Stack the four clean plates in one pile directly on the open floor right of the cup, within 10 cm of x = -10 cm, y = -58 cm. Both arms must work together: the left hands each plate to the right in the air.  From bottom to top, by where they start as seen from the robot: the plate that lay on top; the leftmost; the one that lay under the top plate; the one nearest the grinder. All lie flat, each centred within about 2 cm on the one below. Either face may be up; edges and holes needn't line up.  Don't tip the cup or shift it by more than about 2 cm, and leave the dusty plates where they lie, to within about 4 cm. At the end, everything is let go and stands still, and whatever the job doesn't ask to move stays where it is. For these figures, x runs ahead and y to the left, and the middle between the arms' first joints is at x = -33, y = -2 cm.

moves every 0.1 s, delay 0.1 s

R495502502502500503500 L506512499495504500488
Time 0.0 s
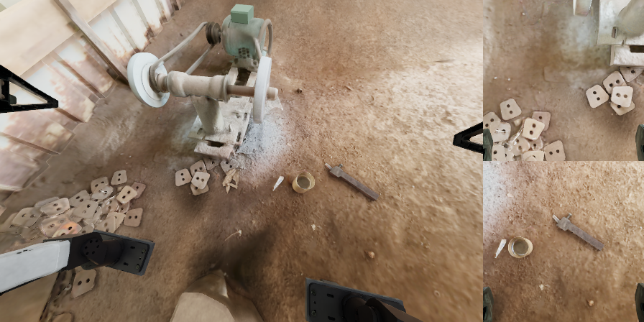C565 R577546273507589545599501483098 L397544304506588547599502483098

R491503504504501505500 L513524499491509501488
R483504507508501509500 L518536498487514502494
R477501508511502513500 L522541497486518502500
R469500508514501517500 L523540497488520503500
R464501510515501520500 L524538498489522504500
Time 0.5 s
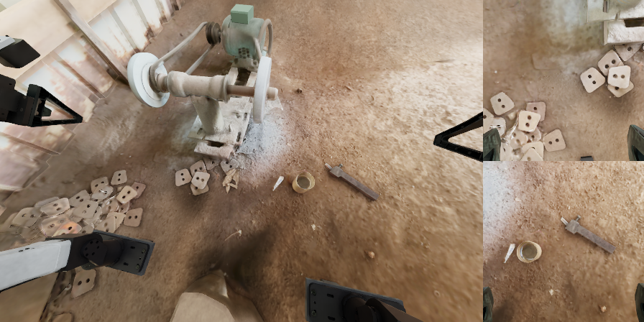C565 R574550275500586551597511481098 L402557303510594531595501468087

R460503510515500523500 L524537498491524504500
R458503510515499525500 L523538498492526504500
R456504509514498527500 L522539498493527504500
R454504507513497528500 L523539498494527504500
R453504505512496529500 L523539497494528504500
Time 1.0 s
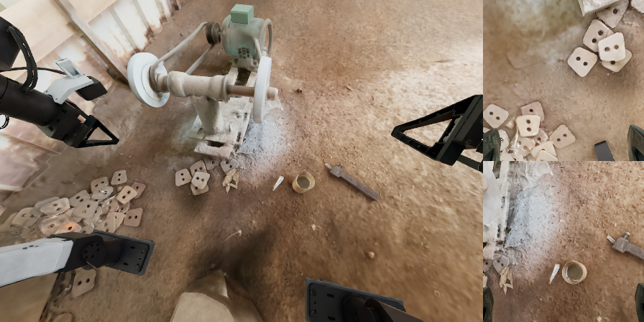C565 R561555281480572567591539485098 L411573302512598517580501440087

R453504503512494530500 L523539496495528504500
R453504501510493530500 L522539496496528504500
R453505499508491530500 L521539496496528504500
R453504496507489530500 L521539496497528504500
R454505492505487529500 L520539496498529504500
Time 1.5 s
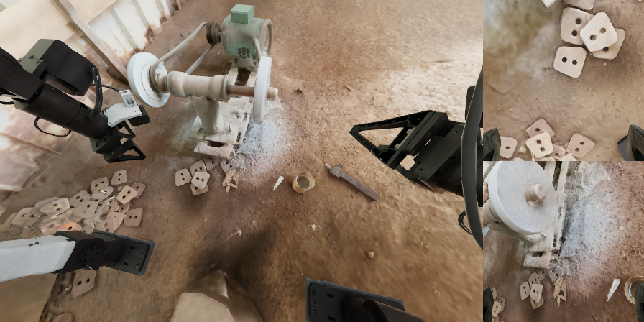C565 R547560284455548575574567500098 L420588302511599508554500416087

R455505488503485529500 L520539495498529505500
R456504486502484528500 L519539495499529505500
R457504482500482526500 L519540495499528504500
R458505478498481525500 L519540494499528504500
R461505475497480523500 L519540494500528504500
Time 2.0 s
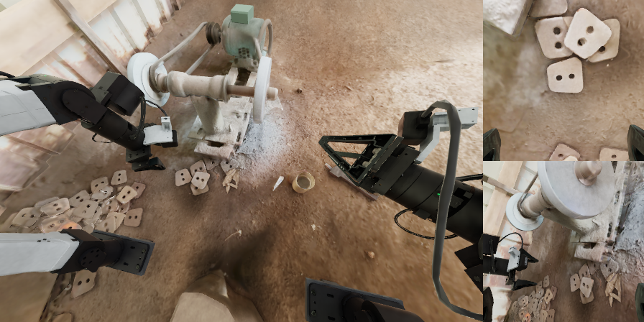C565 R532564282432524569548586518098 L429604301509599504520502402087

R463506473495480521500 L519540493500529504500
R466507472493480518500 L518540493500528504500
R469509472492480516500 L518540493500527504500
R472508472492481514500 L517540492501525504500
R475509472492482512500 L516539492501522503500
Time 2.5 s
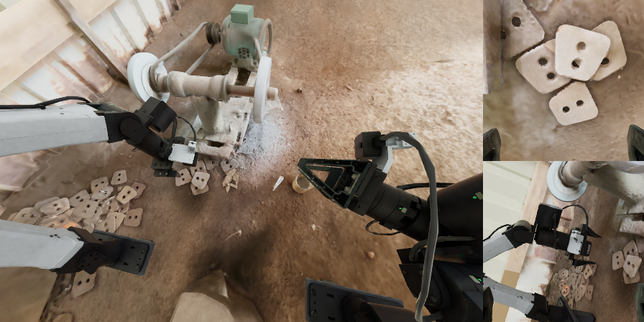C565 R520566274415507552524593527098 L438620300507600504485505401087

R482506478492486508500 L510527492500515503500
R486505482492489506500 L507525493499512503500
R488502484496490504500 L507523495499509502500
R489502485497491504500 L507524494499508501500
R490502487497492503500 L505522493498507501500
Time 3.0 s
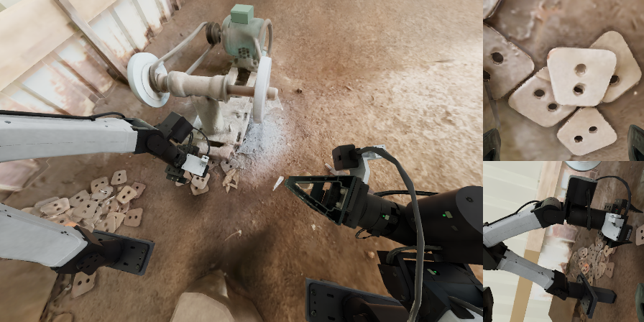C565 R515568268408502540513596524098 L442631299506600504470506405087

R492502488497493502500 L503518494499505501500
R493501490498494502500 L502516495499503501500
R494500491500494501500 L500514495
R494500492499495501500 L500513495
R494500492499495501500 L500513495
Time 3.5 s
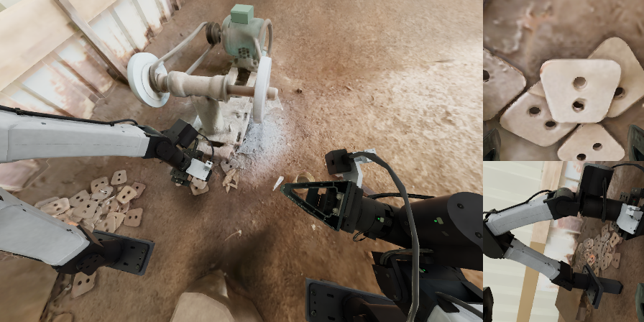C565 R513569266407502536510597522098 L443636299506600504466506406087

R494500492500495501500 L500513495
R495500493500496501500 L500512495
R496500494500496501500 L500509495
R497499495500497501500 L500506496
R497499495500497500500 L500505496
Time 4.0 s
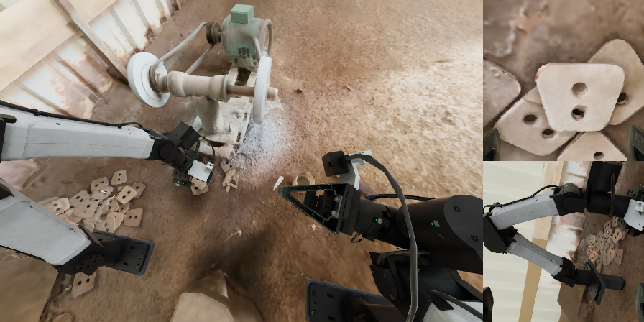C565 R512569265406501534509597522098 L443638299506600504466506406087

R497499495 L500505496
R497499496 L500504496
R498498497 L500502498
R499498498
R500498499
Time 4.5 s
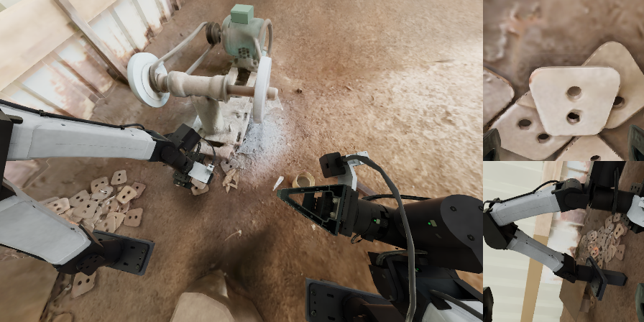C565 R512569264405501532508597521098 L443639298505600503466505406087

hold
hold
hold
hold
L498508498
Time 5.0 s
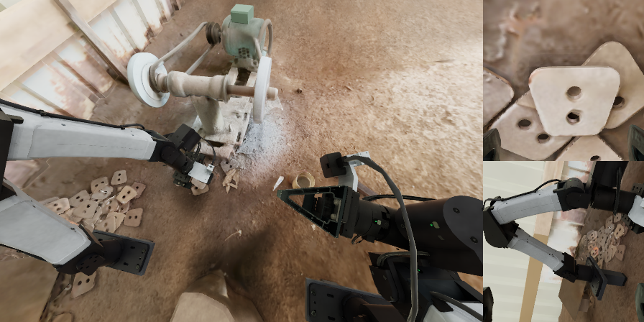C565 R512569263405501531508597522098 L443639298505600503466505406087

L497514495499500500500
L495515492
L495513492
L498510496
L498510496
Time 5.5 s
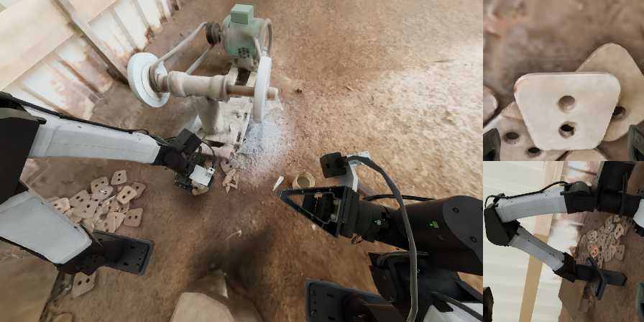C565 R512569263405501531508597522098 L442645296505600503465505406087

L498508495
L498508496
L499508498
L500507498
L500505498
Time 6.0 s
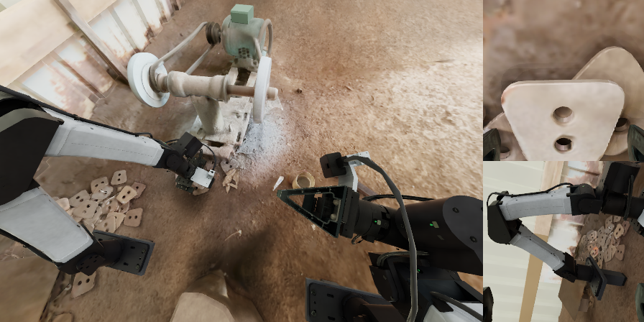C565 R512569263405501531508597522098 L442648296505600503465504406087

L501504499
L501504499
L501504499
L501504499
L501504499
L501504499
L501504499
L501504499
L501504499
L501504499
L501504500
L501504499
L501504499
L501504499
L501504499499500500464
L501504499499500500464
L500502497498500500482
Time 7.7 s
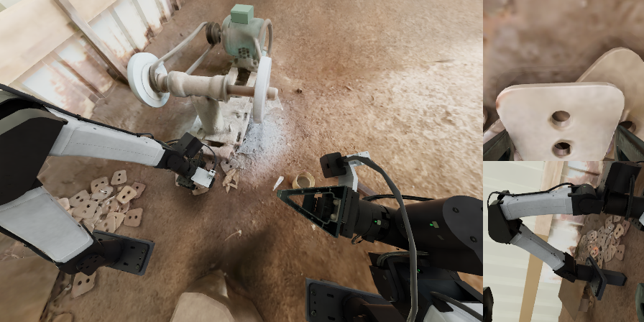C565 R512569263405501531508597522098 L442648297505600504465506406068

L500502497498500500484
L500502497498500500484
L500502497498500500484
L499493497
L499484497
L509473496497498491490
L520462498498496482490
L534452500499495474490
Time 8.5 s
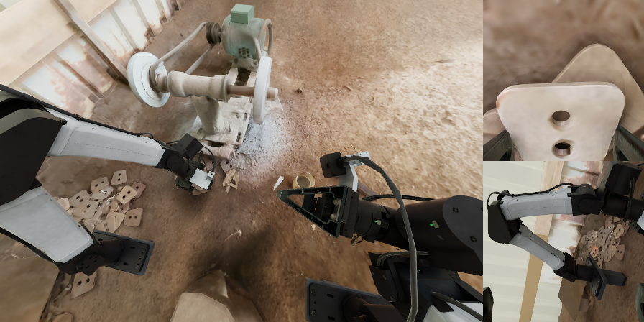C565 R512569263405501531508597522098 L442646294507600500465502406068

L539450496498495471490
L530462495497495476490
L530464491496496477490
L535462491497496475490
L533461492498496477490
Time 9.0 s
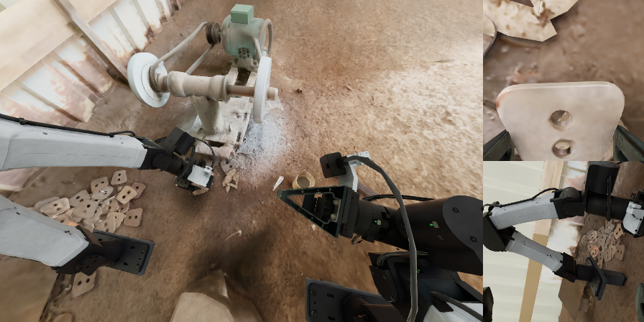C565 R512569263405501531508597522098 L452635291532595498470508405068

L537458490497497476490
L540458486496498475490
L537460486496499476490
L537457484495499476490
L538455483494499475490
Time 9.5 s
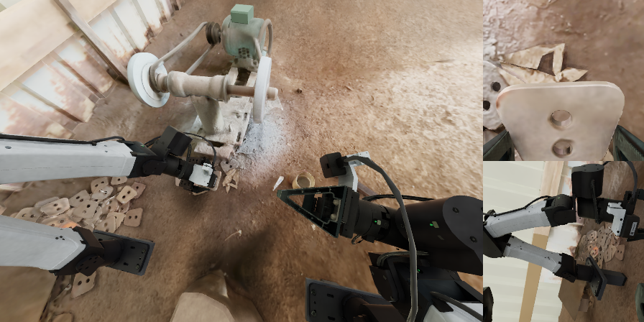C565 R512569263405501531508597522098 L464626287554584498474514405068

L536456483494500476490
L536454482493500476490
L535453481492501476490
L533454482493501477490
L531451481492502477490
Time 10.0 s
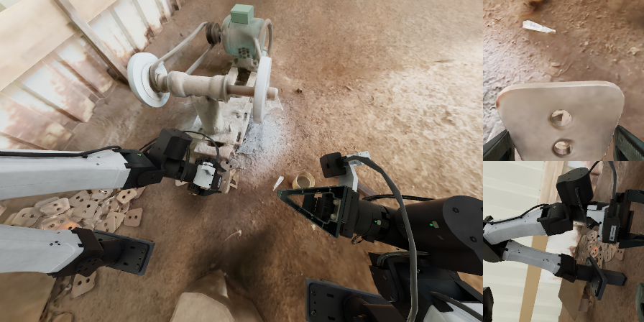C565 R512569263405501531508597522098 L477616283573568496478518404068

L530449480491503477490
L527451481491503479490
L526448481491504478490
L524446480491505478490
L521449481492505480490
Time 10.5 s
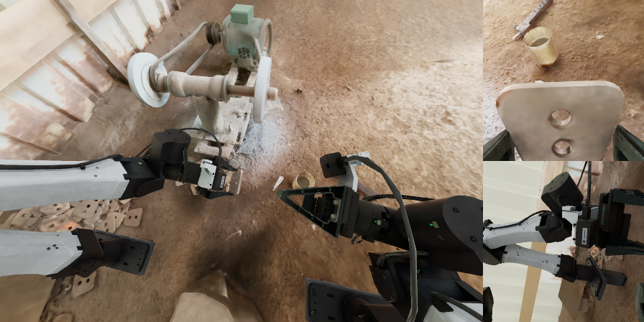C565 R512569263405501531508597522098 L488603278588547492481519404068

L518447480492506480490
L517445480492507479490
L514448481492508481490
L511447480493510482490
L510447480494512482490
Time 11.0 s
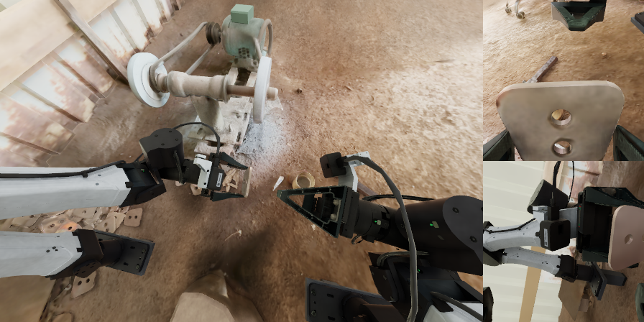C565 R512569263405501531508597522098 L496588274596524485480520404068

L508452482495511484490
R490500504 L506455482497512485490
R482500506 L505459485498511487490
R481501508 L505465487499510489490
R484501511 L504474492499507493490
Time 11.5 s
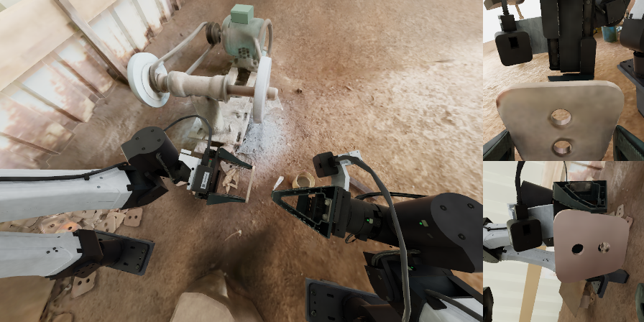C565 R507569263404501528508597522098 L498575268596505474474524407068

R486501511500504500500 L503479496499505496490
R487501510500503500500 L503481498500504496490
R489501510500503500500 L503481499501503496490
R492501508 L503482500501502496490
R493501507 L503481500501502496490
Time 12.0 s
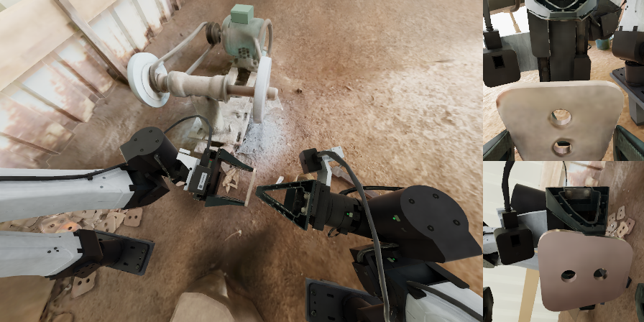C565 R502569265404501529508597522098 L499574267596503471471523407068

R493501506 L502484500501502497490
R492501507 L500488499501501497490
R491502506 L499491499
R494501505 L499494499
R497502504 L499495500
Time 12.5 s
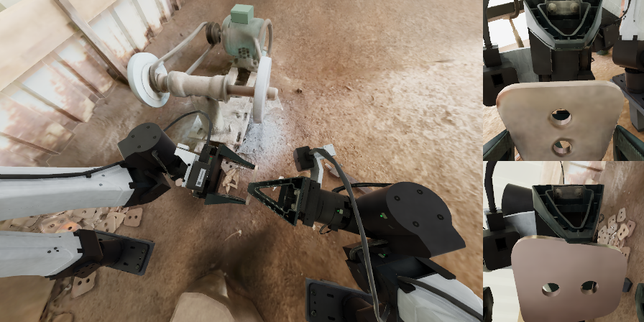C565 R499569267404501530508597522098 L499571267595501470470523407068

R498501504 L499495500
R498502503 L499496500
R498501502 L500498500
R499501502
R499501502
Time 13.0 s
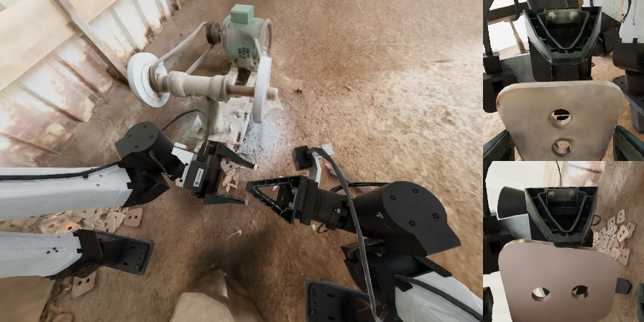C565 R499569267405501531509597522098 L499570267595500470470524408068

hold
hold
hold
hold
R500500500500500500460
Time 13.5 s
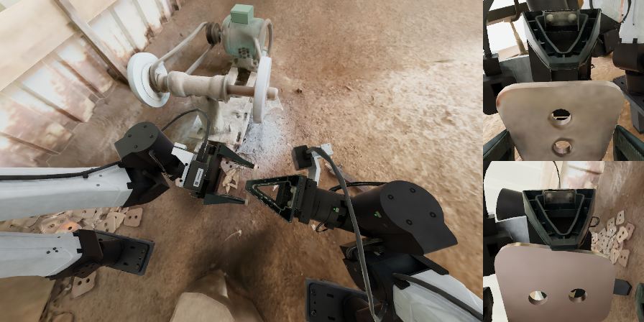C565 R498570268405501531509597522098 L499570267595500470470525408068

R500500500500500500460
R500500500500500500473
R500502500499500500482
R500502499499500500482
R500502499499500500482
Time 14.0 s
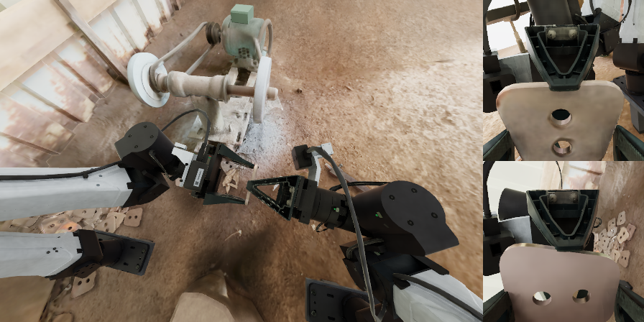C565 R498569268405501531508597523069 L499570267595500470470524408068

L500500500501500500514
L500500500500500500512
L500500500500500500508
hold
L500502501
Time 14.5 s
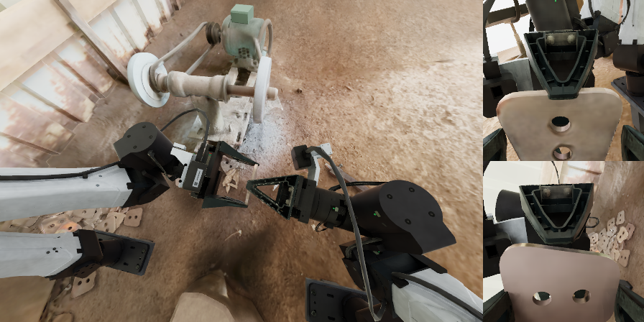C565 R498570268405501531509597522069 L499569267595500469470525408078

L500502501
R507500497 L493502503500500501520
R514500495 L486502505500500501520
R525507495499503499490 L481505507499499503510
R535514495497506498490 L476511510497498505500
R538520496496508497490 L474519510495496507500
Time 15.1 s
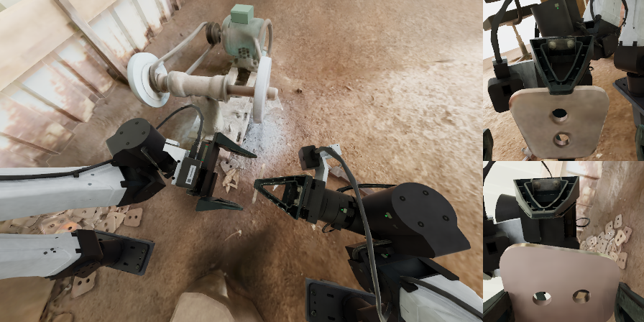C565 R505571268407503537510598519069 L496568269596500471472526408098

R538521496498509496490 L474523510494495508500
R537520496499510495490 L474526511494493509500
R537520496500511494490 L474527512494491510500
R537520496502511493490 L473528513494490511500
R537520496503512493490 L473528516494488511500
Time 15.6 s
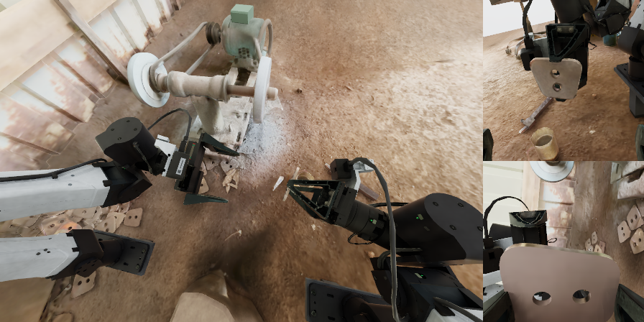C565 R522580270417512554518598506069 L487574273597509479478514404098

R536520496502512492490 L473529518495486511500
R535521496501512491490 L474531518495485512500
R536520497502513490490 L473533518495485514500
R536519497502513489490 L472533518496484514500
R537520497500514488490 L471533518497484515500
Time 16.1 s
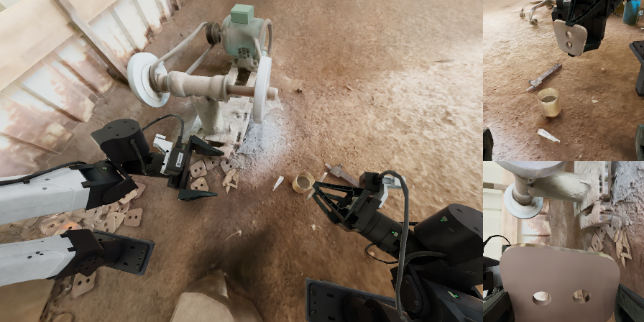C565 R537590269432523570527596494069 L478583279597524494493504400098

R538521497499514486490 L470534518497484516500
R539519498498514484490 L469535518497484517500
R541516499497513483490 L468535517498484517500
R543512501496512481490 L466536516498485518500
R545510502494510480490 L465536515498485519500
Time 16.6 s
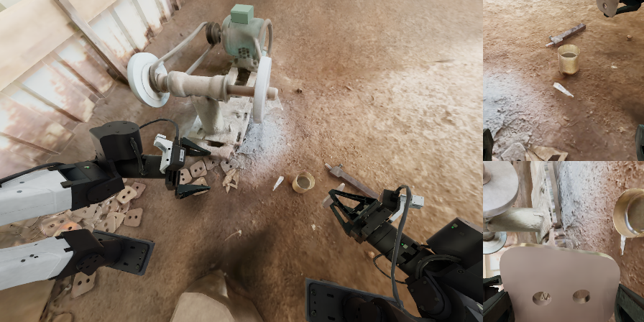C565 R552601266453543577535589472069 L468593285589544510512499401098

R545512499491508480490 L464536514498486520500
R545514497489507480490 L464534514499487521500
R545514495487504480490 L463533514500488522500
R545514494486502480490 L463529516500489522500
R546514492484499480490 L463526517501490522500
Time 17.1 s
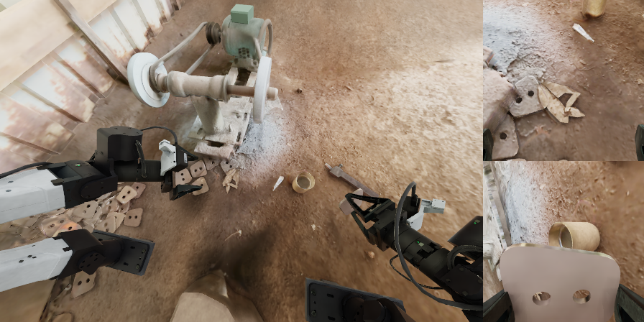C565 R567610263471567568547572449069 L455606288571568519527499404098

R546515491483498481490 L464524518501491522500
R547516489482495482490 L462528515499492523500
R546516488481494483490 L461531513497493524500
R546517487480492485490 L460533510495494525500
R546517486480491486490 L460533509494495525500
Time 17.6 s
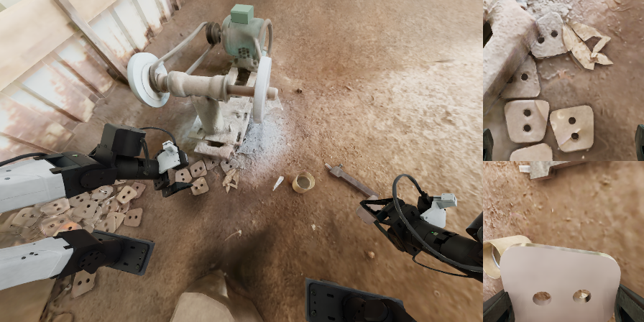C565 R583618258482588545560545435069 L443615292547585522535505406098

R546518485480491487490 L460534507494496524500
R545518484480490488490 L460534506494496524500
R544519484481491490490 L460534503493497523500
R544519484482491491490 L461533503492498522500
R543520483483493492490 L464532503492498520500
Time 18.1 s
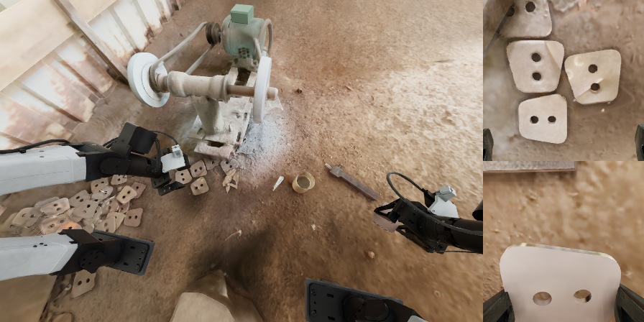C565 R599627254491598518572519433069 L431626294521596516536508407098

R540519484485494493490 L468531502492499518500
R530513487489496495490 L476523500494499513500
R525511489492497496490 L480520499495499510500
R523510491494499497490 L483519499495499508500
R522511492495500498490 L484520499495499507500
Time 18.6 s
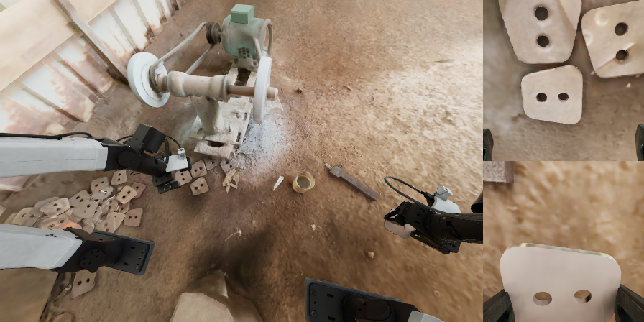C565 R609633250496600503576505435069 L424633296506599512535509407098

R521510493496500498490 L486518498495499506500
R518507496498500498490 L489514499496499505500
R514506498 L491514501497498504500
R511506499 L492515501497498503500
R510507500 L493516500497498502500
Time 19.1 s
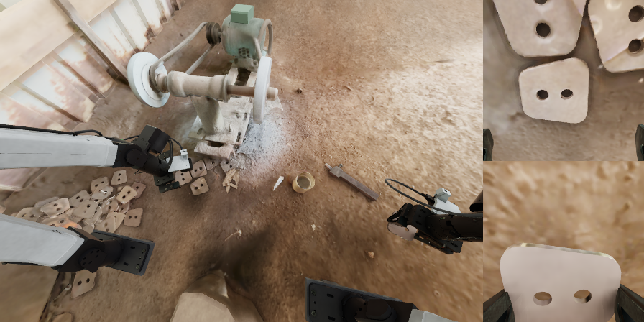C565 R613637249497600499576502436069 L423636297502600510534508406098

R510507500 L493516500497499502500
R510507500 L493516500497499502500
R510505500 L493514499497499502500
R509503499 L492512497497498502500
R508502499 L492510497497498502500
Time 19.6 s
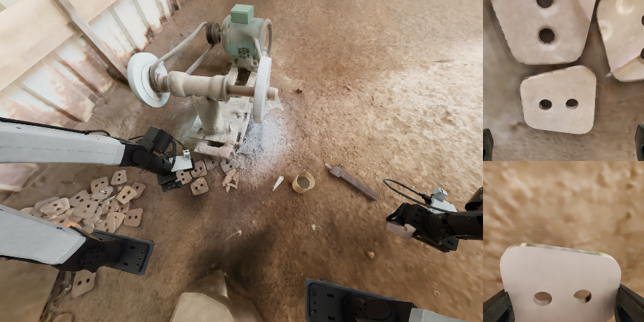C565 R614639249497600499577502436069 L423639298502599510534509406098

R507501499 L492509496497498502500
R507501498 L492509496497498502500
R507501499 L492509496497498502500
R507501499 L493507497497499502500
R505501499 L496504498
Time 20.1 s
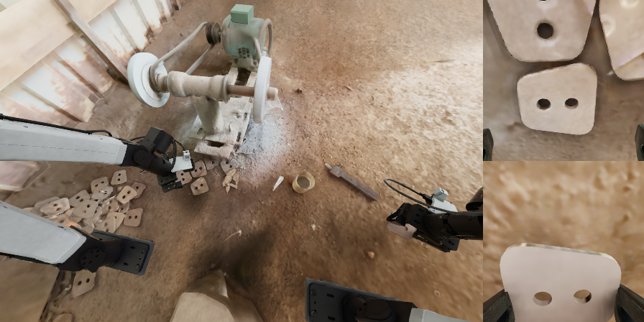C565 R615639249498600499576501435069 L422641297501600508535507407098

R503501499 L498502499
hold
hold
hold
hold
